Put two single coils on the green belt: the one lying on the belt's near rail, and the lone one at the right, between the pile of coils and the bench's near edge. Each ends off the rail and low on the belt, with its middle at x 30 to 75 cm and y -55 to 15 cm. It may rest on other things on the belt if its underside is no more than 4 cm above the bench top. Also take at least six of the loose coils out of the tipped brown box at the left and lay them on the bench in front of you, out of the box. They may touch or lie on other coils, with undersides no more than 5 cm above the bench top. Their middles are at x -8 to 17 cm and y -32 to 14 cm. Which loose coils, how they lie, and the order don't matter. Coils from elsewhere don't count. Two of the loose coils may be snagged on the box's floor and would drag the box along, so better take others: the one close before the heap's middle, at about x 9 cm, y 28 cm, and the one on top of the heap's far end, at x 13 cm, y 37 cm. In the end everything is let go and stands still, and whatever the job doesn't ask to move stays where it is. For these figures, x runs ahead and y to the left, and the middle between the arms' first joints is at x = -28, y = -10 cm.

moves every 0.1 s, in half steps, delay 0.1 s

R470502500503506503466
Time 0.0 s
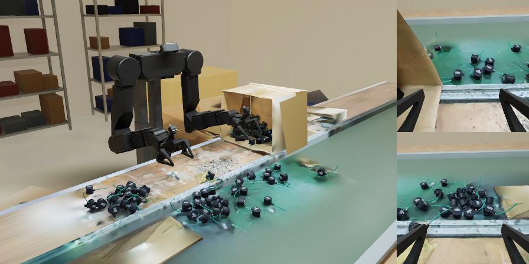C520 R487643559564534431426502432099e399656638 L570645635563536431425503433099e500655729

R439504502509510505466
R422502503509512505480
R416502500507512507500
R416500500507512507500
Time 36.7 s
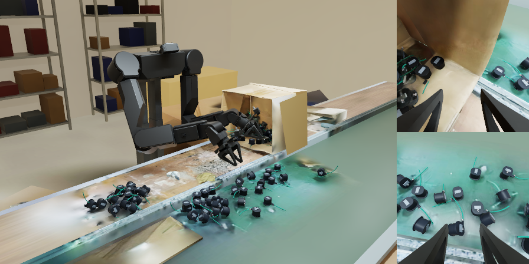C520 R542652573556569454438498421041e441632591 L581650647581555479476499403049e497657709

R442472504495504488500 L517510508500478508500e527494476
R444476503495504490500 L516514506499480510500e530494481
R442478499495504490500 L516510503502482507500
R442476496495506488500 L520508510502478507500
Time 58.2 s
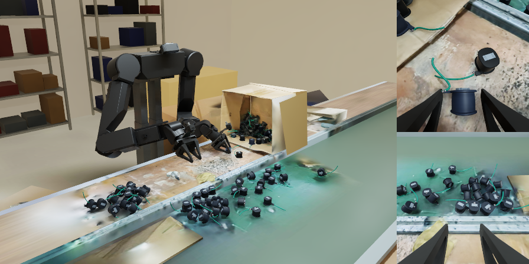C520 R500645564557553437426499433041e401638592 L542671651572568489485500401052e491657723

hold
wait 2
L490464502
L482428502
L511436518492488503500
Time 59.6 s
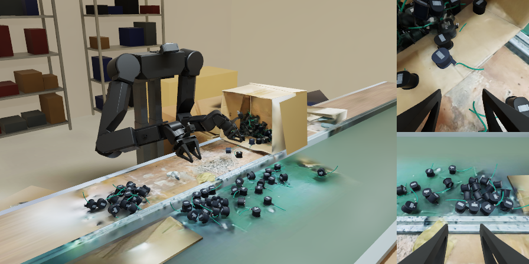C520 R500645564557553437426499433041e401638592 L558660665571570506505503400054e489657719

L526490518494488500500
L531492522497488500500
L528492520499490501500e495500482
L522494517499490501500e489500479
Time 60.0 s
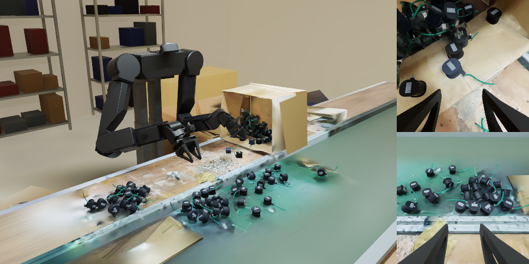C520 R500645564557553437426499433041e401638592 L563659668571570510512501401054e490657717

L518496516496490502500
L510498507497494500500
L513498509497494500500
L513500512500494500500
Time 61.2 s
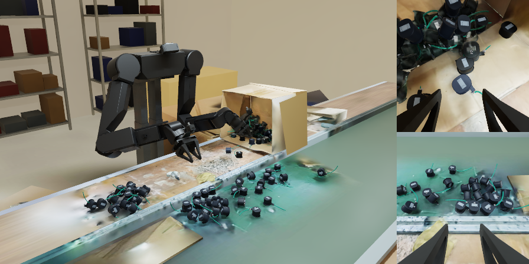C520 R500645564557553437426499433041e401638592 L568658673570570514520500402054e490657714

hold
hold
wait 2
L509514502
L516526503
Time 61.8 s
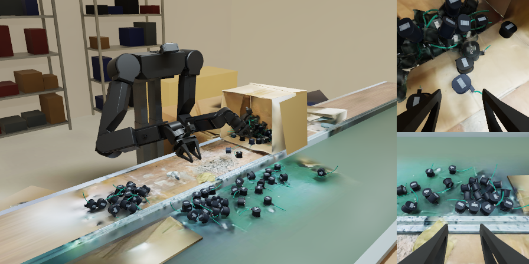C520 R500645564557553437426499433041e401638592 L569659672570570514520500402054e489657714

L517530508
L516524509
L518516513
L516512512
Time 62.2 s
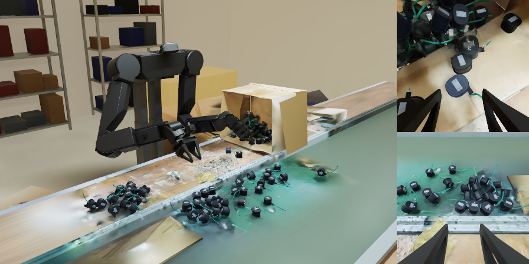C520 R500645564557553437426499433041e401638592 L570664672569571513520499402054e490657714

L515512511
L515510508
L516510509e525498520
L515508508e527498521
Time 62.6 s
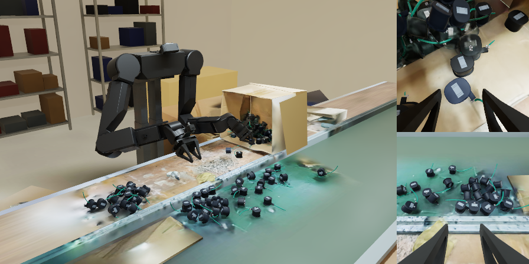C520 R500645564557553437426499433041e401638592 L572667673568572514520499402054e491657715

L512502505
hold
hold
hold
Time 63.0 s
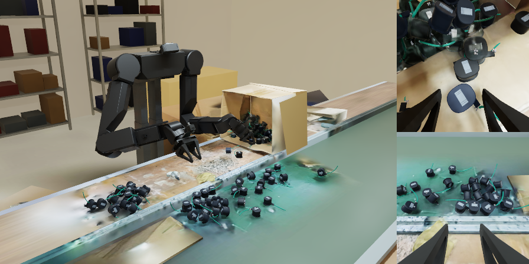C520 R500645564557553437426499433041e401638592 L574667674569571515521500402054e494657717

hold
hold
hold
hold
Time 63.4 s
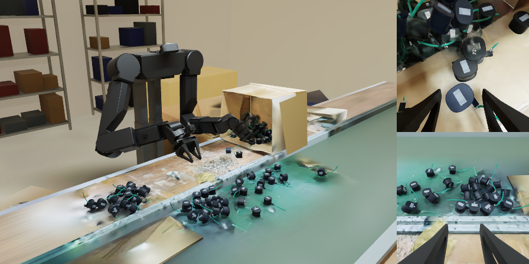C520 R500645564557553437426499433041e401638592 L574667673569571514520500402054e494657717

hold
L500500500500500500460
L501500501500500500460
L501500501500500500460
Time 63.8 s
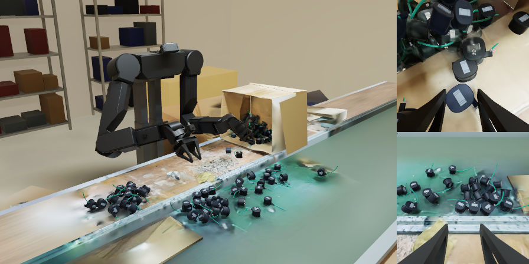C520 R500645564557553437426499433041e401638592 L574667673569571514520500402037e495657718

L500500500500500500467
L500500500500500500467
L500500500500500500467
L496472499500514500490
L493446499500528500490
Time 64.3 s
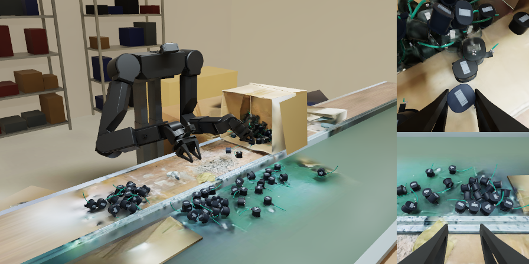C520 R500645564557553437426499433041e401638592 L574667673569571513518501402033e495657719

L466446496498524496490
L442460493497514494490
L428480481496514499490e435504501
L422488476494514500490e426502495
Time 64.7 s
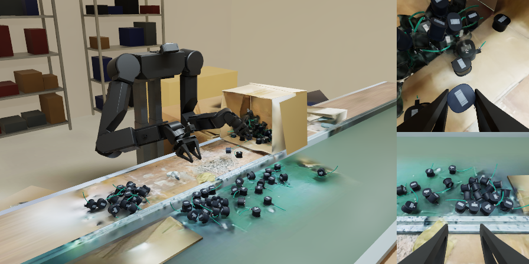C520 R500645564557553437426499433041e401638592 L568660672571571505504503400033e494656725

L421488480494510500490
L428488481496512502490
L428494481496512502490
L427500483496512499490
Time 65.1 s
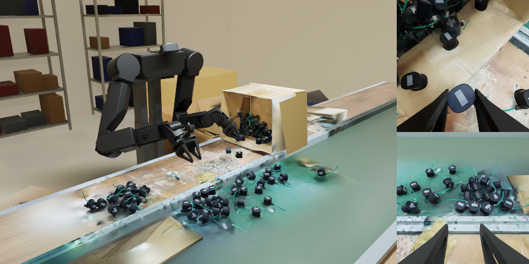C520 R500645564557553437426499433041e401638592 L553660668571571497494502400033e481656726

L427506483497512500490
L428508484497512503490e469492523
L434504484496510502490e480494522
L440504483499512499490
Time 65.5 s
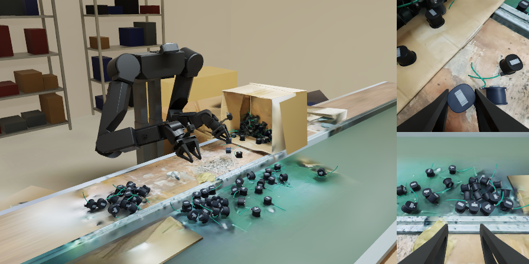C520 R500645564557553437426499433041e401638592 L538663663569572490484501401033e474655729

L459504492499506499490
L477514498
L489522501e526500516
L489528501e538502518
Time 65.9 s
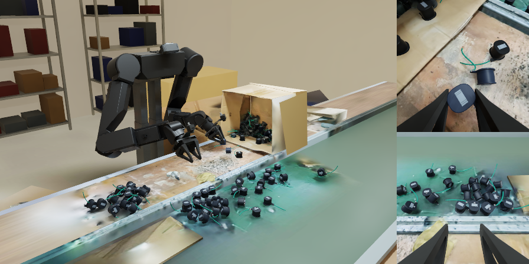C520 R500645564557553437426499433041e401638592 L533664663570571488485498401033e473654732

L494526497504506498490
L500514497
L497512494
L498514496e524502503
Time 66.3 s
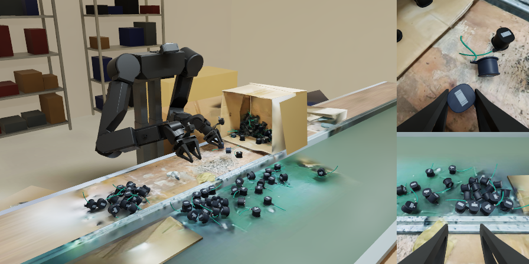C520 R500645564557553437426499433041e401638592 L532669662569571487482500402033e476654734

L499514499e529502504
L501512496
L500506497
hold
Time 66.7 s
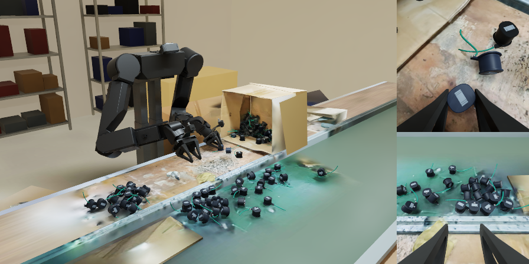C520 R500645564557553437426499433041e401638592 L532671662569571487482500402033e480655735

hold
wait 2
L499500499500500500520
L500500500500500500520
L500500500501500501518
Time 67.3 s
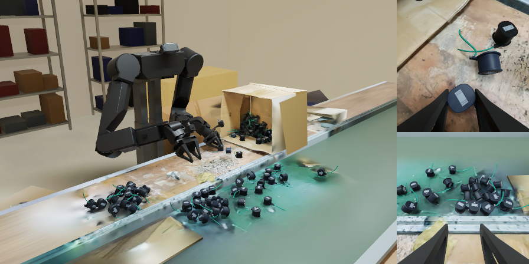C520 R500645564557553437426499433041e401638592 L532671662569571487482500402041e480655735

hold
hold
hold
hold
L490462502
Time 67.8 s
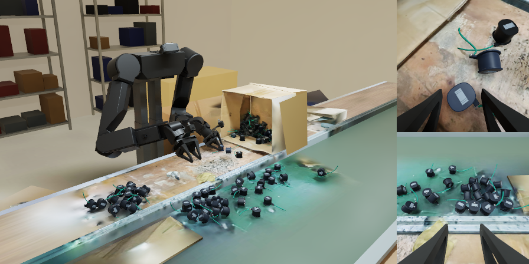C520 R500645564557553437426499433041e401638592 L531672662569571487482500402051e479655735

L482428505
L505440521492484503500
L536464541490470502500
L557482554497464500500
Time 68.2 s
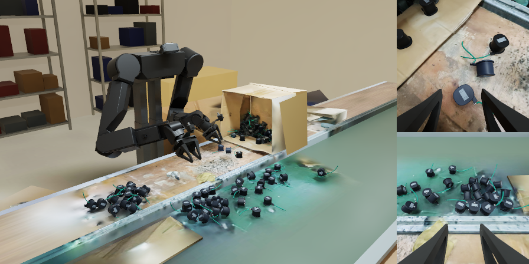C520 R500645564557553437426499433041e401638592 L532663664570571492486502401051e476655732

L559478551497464497500
L555480544496464499500
L554484548497464500500e484504456
L533492529496478502500e478502467
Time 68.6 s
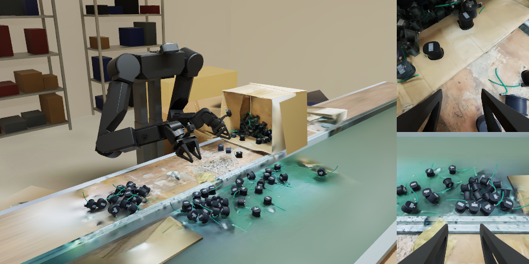C520 R500645564557553437426499433041e401638592 L544660675571570509510502401051e476656728

L524498527496480502500
L528498528499480501500
L534496531499478501500
L518500516499486501500
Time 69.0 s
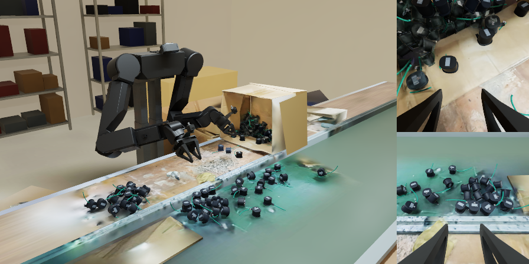C520 R500645564557553437426499433041e401638592 L551658680569570518524500403051e475656723

L511506515500490503500e492500482
L511506515500488503500
L514504515499488501500
L512504511499490501500
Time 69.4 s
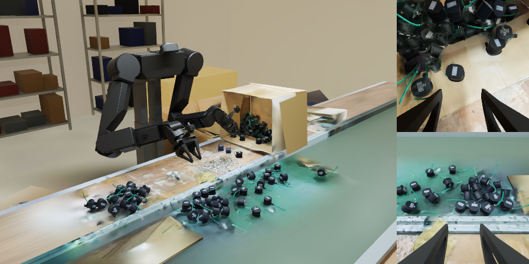C520 R500645564557553437426499433041e401638592 L554658683567570523532500405051e475656719

L511504512501492501500
L511502512501492501500
L511504512499492501500
L509504514499492501500
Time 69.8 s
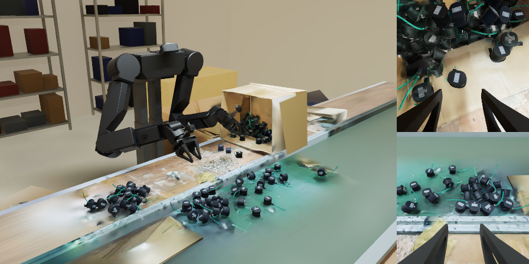C520 R500645564557553437426499433041e401638592 L557658685566570526537500407051e477657717

L505504510e489500485
L502504504e488498486
L494506500
hold
